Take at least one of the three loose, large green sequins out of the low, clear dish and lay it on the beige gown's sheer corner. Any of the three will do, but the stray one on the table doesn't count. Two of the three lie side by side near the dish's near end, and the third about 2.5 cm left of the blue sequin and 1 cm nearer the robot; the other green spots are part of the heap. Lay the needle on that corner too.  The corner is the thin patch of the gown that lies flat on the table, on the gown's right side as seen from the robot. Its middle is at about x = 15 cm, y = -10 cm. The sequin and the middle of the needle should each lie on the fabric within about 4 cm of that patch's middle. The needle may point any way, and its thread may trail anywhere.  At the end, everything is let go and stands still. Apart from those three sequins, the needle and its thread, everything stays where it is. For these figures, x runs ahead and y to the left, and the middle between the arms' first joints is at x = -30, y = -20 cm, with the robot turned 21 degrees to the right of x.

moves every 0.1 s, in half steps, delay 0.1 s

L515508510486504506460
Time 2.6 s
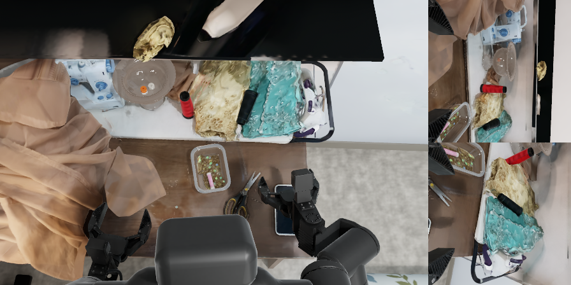C566 R542762344484559579598504517108e577746224 L438757323517523596598499483108e418712185

L528516519471508512460
L545508535468510513460e428562551
L555512542468510513460e429610589
L564508547473514513460
L562506550476512512460
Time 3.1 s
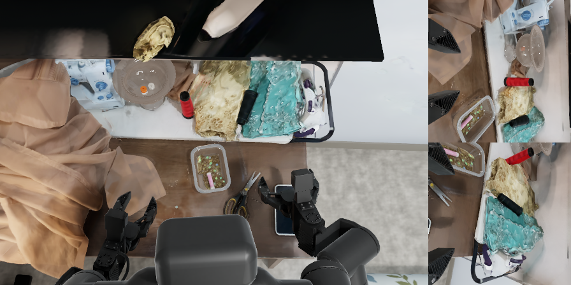C566 R542762344484559579598504517108e577746224 L447767329519554582597503475049e411727200

L548498546484508510469e501626654
L546496551485510510483e555618671
L551508549485510508493
L535494541491504504500
L514500525489502508500e448510624
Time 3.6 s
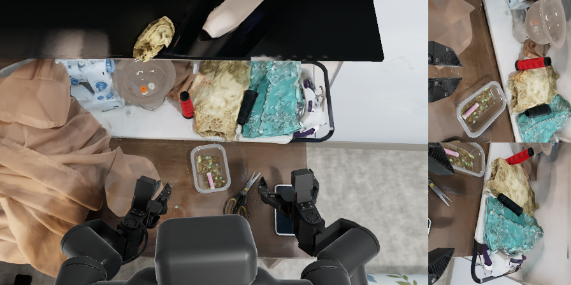C566 R542762344484559579598504517108e577746224 L460769337521567571594505467019e414752233

L516510533478502511500e450502664
L535518545468506513500e421474707
L536520544468506513500e409452699
L534530547462506521500e396408721
L537536551465508524500e428388711
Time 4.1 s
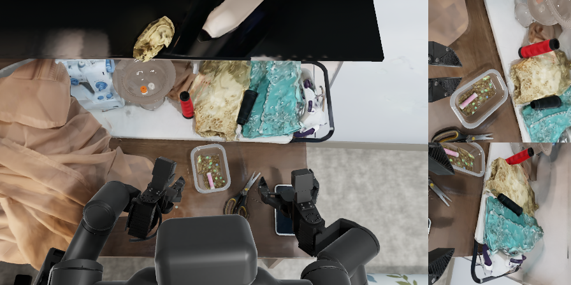C566 R542762344484559579598504517108e577746224 L470773343520581555592503462019e403747267

L528524542479508518500e475416643
L531518539479508514500
L544524537470510514500
L530510534483506511500e530442586
L524508531483504511500
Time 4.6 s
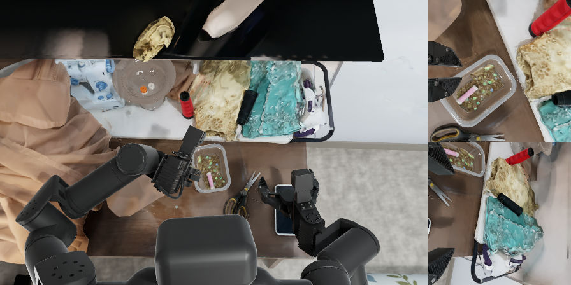C566 R542762344484559579598504517108e577746224 L479779352512593534589505455019e401729301

L528516524476506512500
L527510526482506509500e546448563
L517508523482506509500e538440556
L511506522481506510500
L515506519484504510500
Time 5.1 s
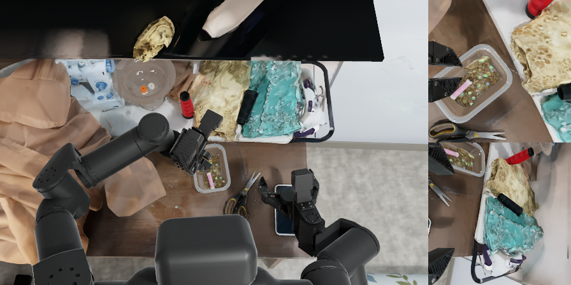C566 R542762344484559579598504517108e577746224 L485782355507599515586502449019e410718315

L513506514487502507500
L507504508494502503500e518456525
L505502507494502503500e514448525
L500500513494504508500
L507504513492504507500
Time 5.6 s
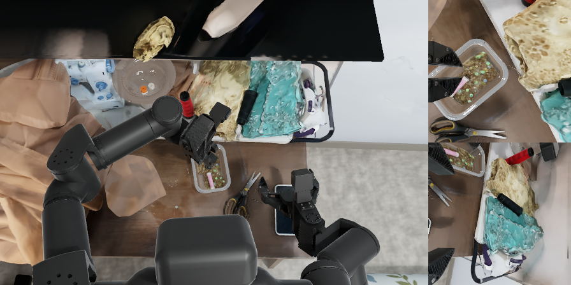C566 R542762344484559579598504517108e577746224 L488784358502600504584500446019e420708322

L511506510491502504500
L505504507494500503500e527464514
L503500504e510468512
L494496508
hold
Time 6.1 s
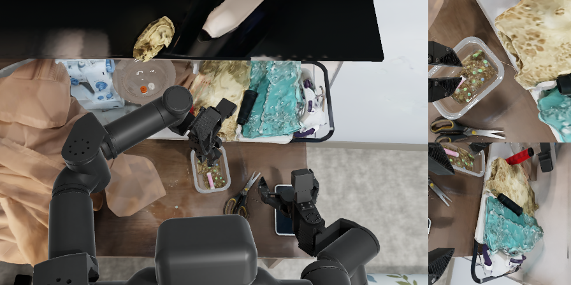C566 R542762344484559579598504517108e577746224 L489784359500600500584500446019e427703325

hold
hold
L504528505500502500500
L508552506
L511556501498502499500
L507532499
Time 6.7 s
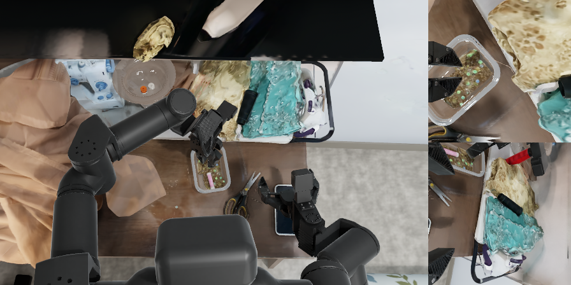C566 R542762344484559579598504517108e577746224 L490792361500600500583500444019e430705324

L503524499
L501526498
L502528496
L504522497e509498500
L501518498e506496501
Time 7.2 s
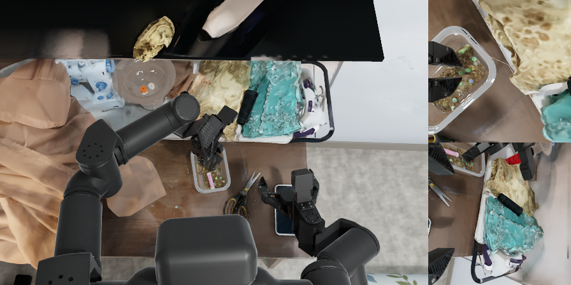C566 R542762344484559579598504517108e577746224 L491798360501600500583499445019e432708324

L497514501
L497514501
L501516498
L499518497
L501512498
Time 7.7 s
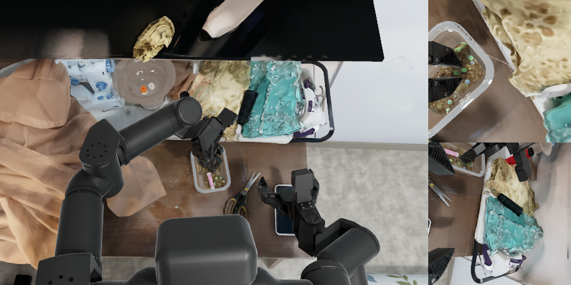C566 R542762344484559579598504517108e577746224 L491802361501600500583500444019e434708324

L499506497
L499504497
L499504497
L499504497
L499504497
L499504497
L497504496
L497504496499500502482
L499506497499500502482
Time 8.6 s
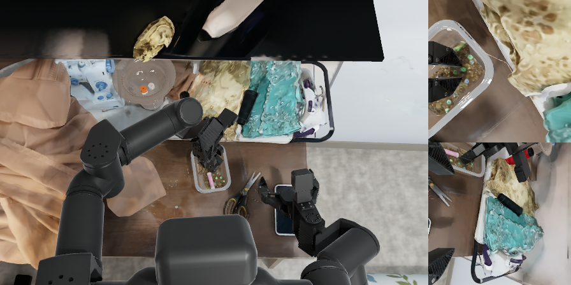C566 R542762344484559579598504517108e577746224 L491802361500600500583500445013e434708324

L501506494500502500489
L502506492500502500495
L499506493498500499495
L498506495498500499495
L498484495
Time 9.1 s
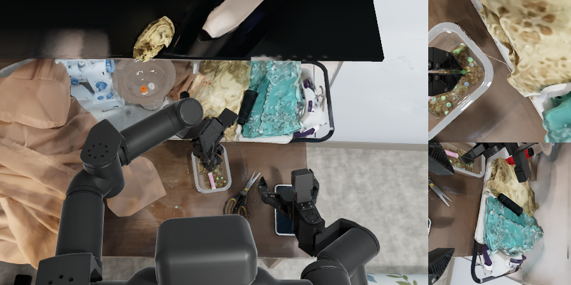C566 R542762344484559579598504517108e577746224 L491802361500600501583500444006e433707324

L498462495
L491436500
L483422502
L458446498
L437472494
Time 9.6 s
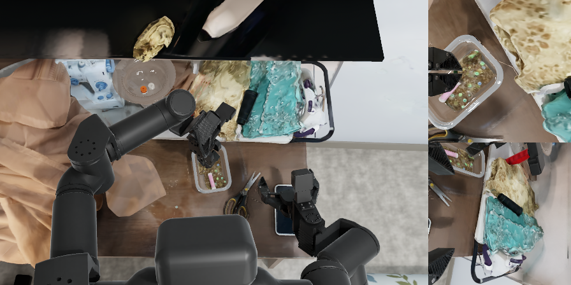C566 R542762344484559579598504517108e577746224 L488790360500600500583499444006e427704324

L426486491
L430494491
L430502491
L429508490
L455506492
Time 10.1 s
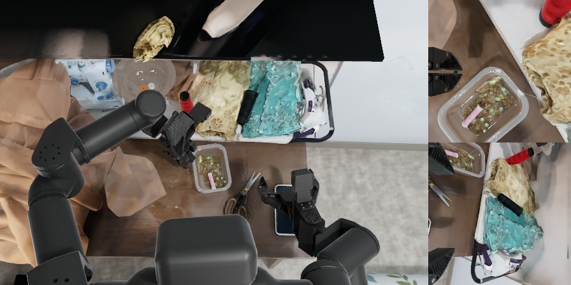C566 R542762344484559579598504517108e577746224 L468788357500600500583500444006e409703321

L457506491
L445506489
L424510490e447492477
L455504492e466488487
L454504494
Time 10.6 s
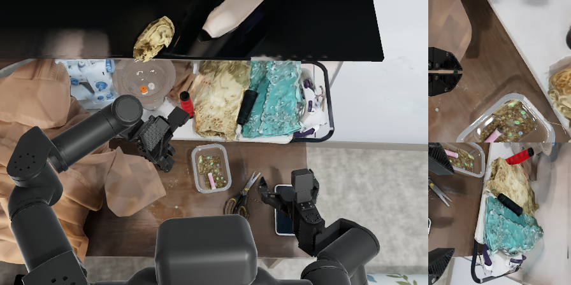C566 R542762344484559579598504517108e577746224 L454790355500600500583500445006e398703316

L441508492
L435508491
L443516488
L448522491
L457520491e476490485
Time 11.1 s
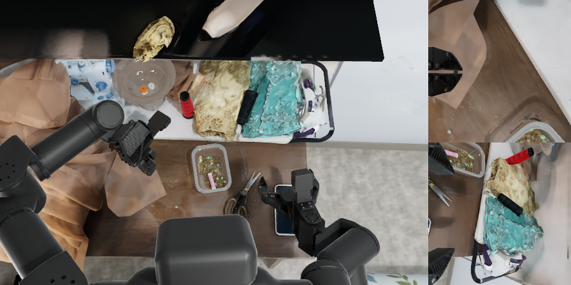C566 R542762344484559579598504517108e577746224 L440793354500600500583500444006e391702311

L472520492e484486492
L472522497
L475522496
L482520495
L493510496
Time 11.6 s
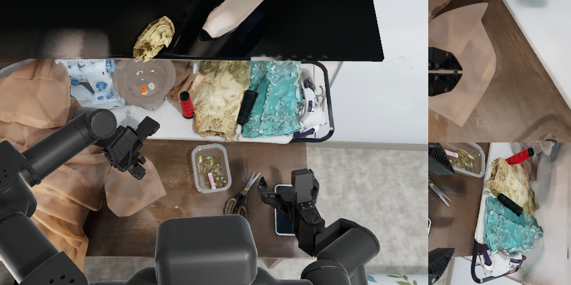C566 R542762344484559579598504517108e577746224 L434798353500600500583500444006e387702308

L496508498e498488504
L496510500e500486504
L487512500
L489512499
L492514498
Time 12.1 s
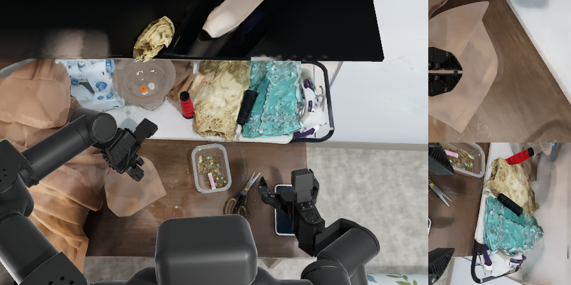C566 R542762344484559579598504517108e577746224 L432801353501600500583500444007e386701308

L495512497
L496506495499500502514
L497502496499500502513
L499502497500500500510
hold
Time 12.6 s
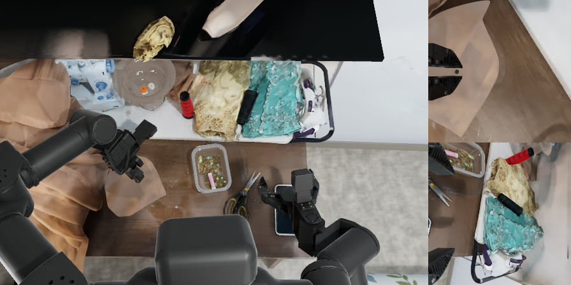C566 R542762344484559579598504517108e577746224 L432802352500600500583500444016e386701308

Le501492503
Le501492503
hold
hold
hold
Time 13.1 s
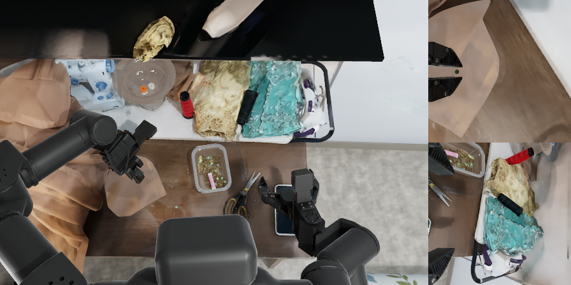C566 R542762344484559579598504517108e577746224 L432802352500600500583500444018e385700307

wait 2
L502478496
L502456492
L504436480511494497531
L509428466520490492531
L515432438522488489523
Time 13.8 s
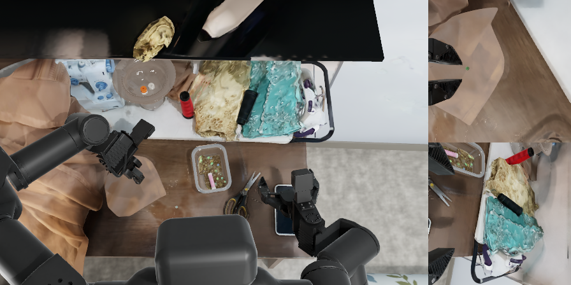C566 R542762344484559579598504517108e577746224 L432793349501600505585501447033e380697303

L522434419523488487508
L518452414519492490500
L512466425515494492500
L511470431515494492500
L507482456509496496500
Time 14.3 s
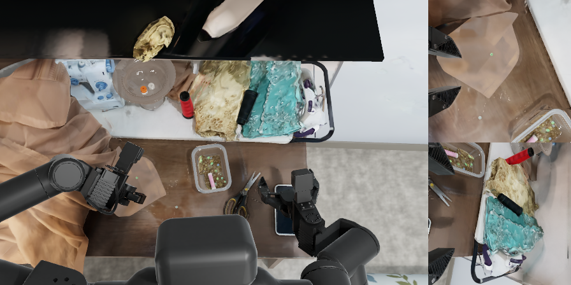C566 R542762344484559579598504517108e577746224 L436779330509596525590503456048e364691278

L501484455507496495500
L495478445513492493500
L492476428513492493500
L499488450506496497500
L494490452507494495500
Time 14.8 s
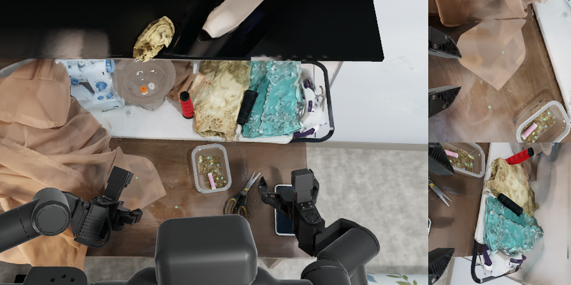C566 R542762344484559579598504517108e577746224 L435774317512593534592503461048e360686258

L485484442515492492500
L483488437513492493500
L487490443510492494500
L488490451511492492500e525434405
L488494453508492493500e530426425
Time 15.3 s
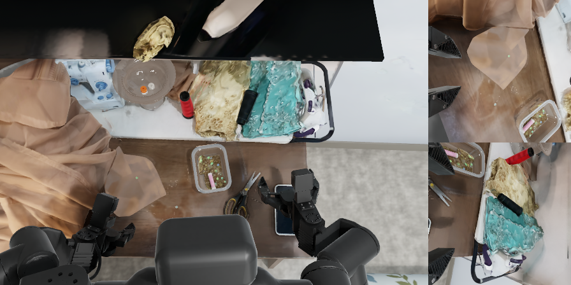C566 R542762344484559579598504517108e577746224 L431769307515586549595502468048e361674237

L487502459503494495500
L496502473
L495500475500496500500e505394629
L496500473e507410633
L500504462498498499500e509440595
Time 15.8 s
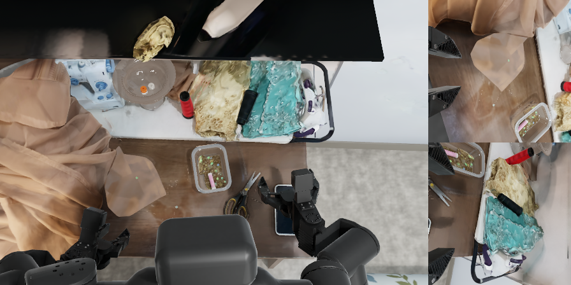C566 R542762344484559579598504517108e577746224 L429768303515583554596502472048e365657238

L501506460e507470547
L496506469496498498500
L494500481501498498500e504494493
L493500483503498499500e503496490
L494500490
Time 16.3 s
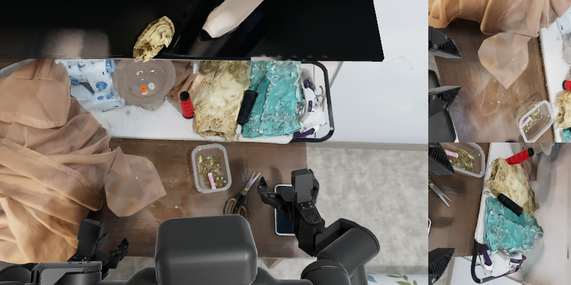C566 R542762344484559579598504517108e577746224 L429767297516582556596500472048e367649248

L497504494
hold
hold
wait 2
R497510496492488494460
R492518494484476487460
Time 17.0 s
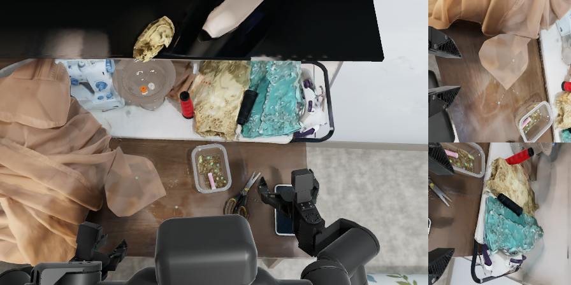C566 R541764343482562576598503521104e579746227 L428768297515582555596500473048e367649247

R497520501484474483460
R497522501486474484460e571478571
R489534494485472485460e587460559
R490550488482472482460
R480552483482470484471
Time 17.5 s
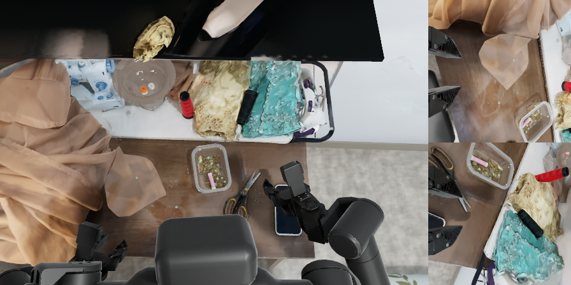C566 R539773340475576560589495544034e591742243 L428768297515582555596500473048e367649247

R479550484481470485484e555458567
R484546487482472484493e554452574
R490546488482472484500
R488540489482470484500
R490534493483472484500
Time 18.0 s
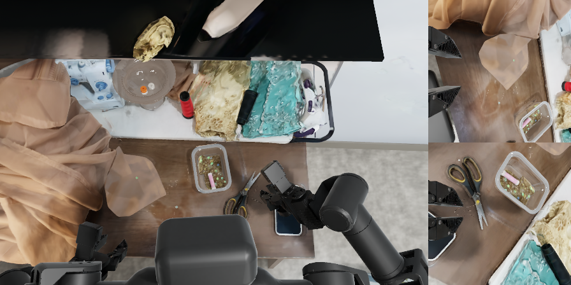C566 R534784336472587540576494565018e600734258 L428768297515582555596500473048e367649247

R492518498491482491500e520464553
R497514501492484489500
R497518494488480489500
R495514497489482490500
R500512500492484489500
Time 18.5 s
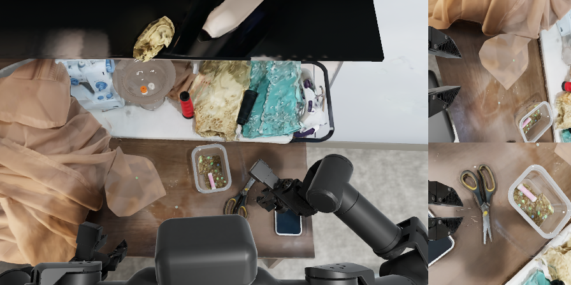C566 R532790334475594524561496579018e603726274 L428768297515582555596500473048e367649247

R498512499489482490500
R500510500489482490500e501458559
R503506504493488492500
R503506504493488492500
R498508499491486491500
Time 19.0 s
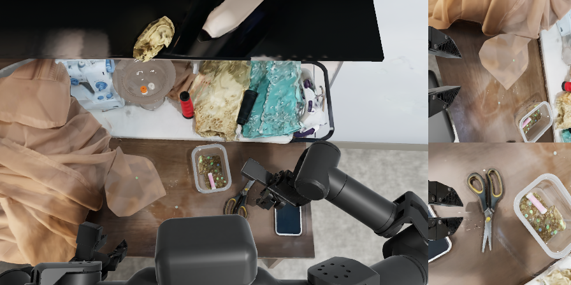C566 R532793333480597512549499587018e603719285 L428768297515582555596500473048e367649247

R497504501496490495500
hold
hold
hold
hold
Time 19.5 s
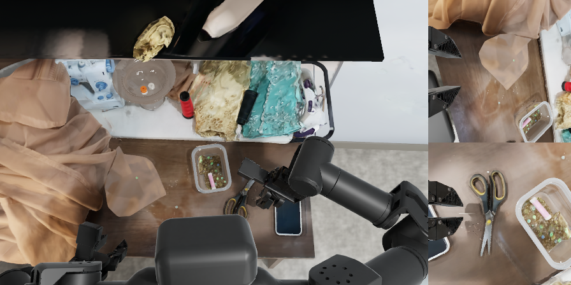C566 R531793333481598509546500589018e602717289 L428768297515582555596500473048e367649247

R493516505
R488530510
R486534506
R492522503e496486516
R496518500e501478516
R504516505
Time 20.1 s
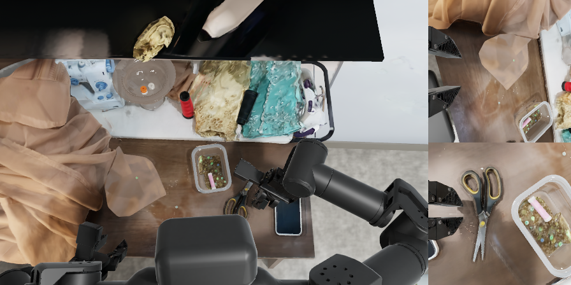C566 R529800334480598509545501589018e601716291 L428768297515582555596500473048e367649247

R503516504
R501516503
R497514501e500484513
R496514498e499482515
R505514503
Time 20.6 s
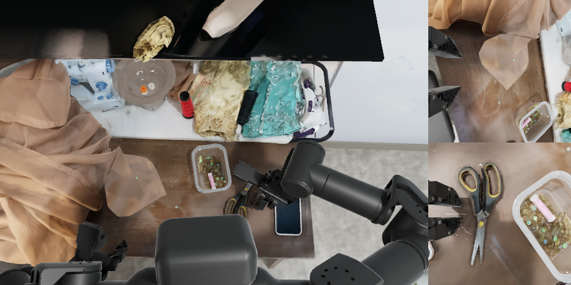C566 R528803334480598509545501589018e601714292 L428768297515582555596500473048e367649247

R505512503
R506510501
R507510499
R508510497
R508510497
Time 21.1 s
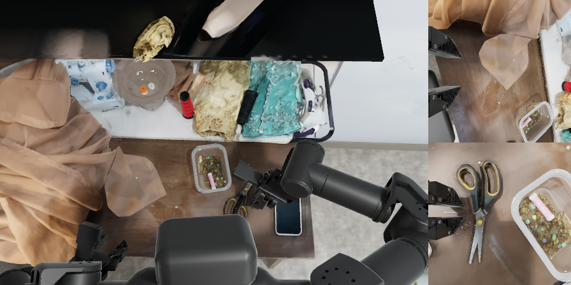C566 R528803335480597510545500589018e601713293 L428768297515582555596500473048e367649247

R508510497
R508510497
R508510497
R508510497
R508510497
R508510497
R508510497
R508510497
R508510497
R508510497
R508510497
R508508497
R508506497
R506508497499502497482
R506508497499502497482
R506508497497500496489e500496504
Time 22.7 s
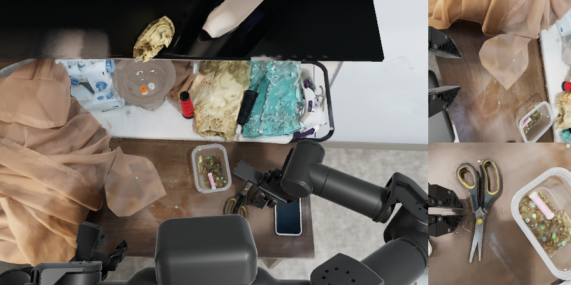C566 R528803336481598510546500589000e601713293 L428768297515582555596500473048e367649247

R506508497e500494504
R505506496
R505506496
R503488495
R500470496
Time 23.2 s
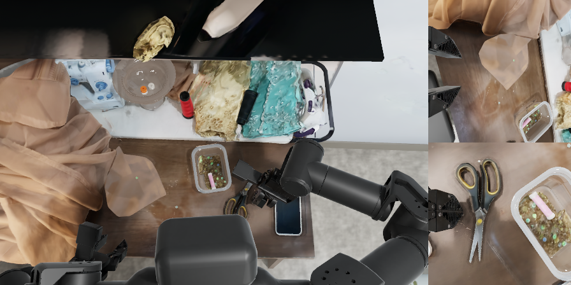C566 R529803335482598509545500589000e601711294 L428768297515582555596500473048e367649247

R487442502503500504500
R477424513507500508500e511462510
R452422518507500508500e492468528
R430428522507500508500
R415456521505498507500
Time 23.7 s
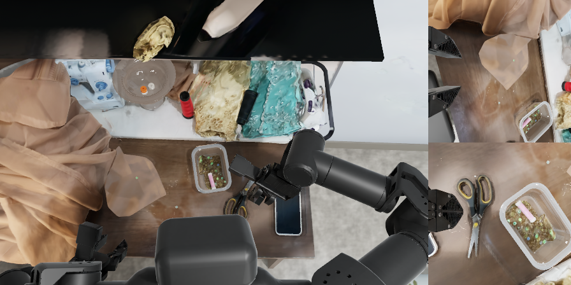C566 R520787335477597511546501589000e599708299 L428768297515582555596500473048e367649247

R422480520505500507500
R422492511503500506500e458494541
R423498509502500505500e456490540
R427498514503498504500
R426500513504498505500
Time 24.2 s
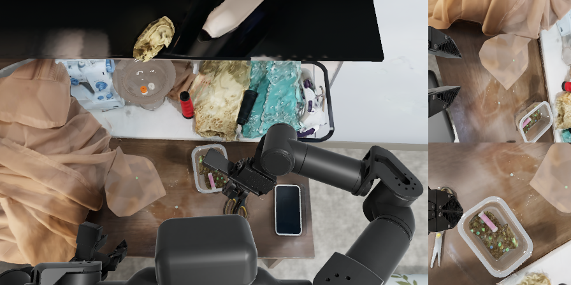C566 R501785339473595514546500589000e588708308 L428768297515582555596500473048e367649247

R452498506
R453498503500500504500
R439500509502502505500
R421500508503500506500e448502527
R452500502e467494519
